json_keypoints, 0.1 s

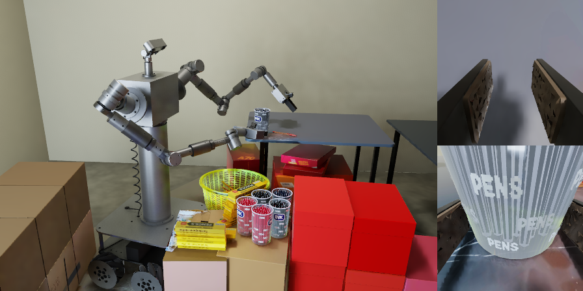R 450 321 747, 27 93 -25, 96 -28 0, 75. L 594 549 839, 68 0 -73, 1 -100 1, 30. Camera 946 -1671 1414, -33 88 -34, 94 35 0
{"right": {"points": [417.1, 209.4, 777.1, 403.9, 334.2, 746.8, 495.3, 307.4, 746.5]}, "left": {"points": [513.0, 549.5, 927.5, 594.6, 524.6, 839.5, 594.2, 574.3, 839.1]}}

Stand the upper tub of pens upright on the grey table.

{"right": {"points": [416.9, 209.4, 776.3, 402.6, 334.6, 745.9, 496.6, 306.9, 745.5]}, "left": {"points": [513.1, 547.3, 927.2, 594.8, 522.2, 839.3, 594.3, 572.1, 838.8]}}
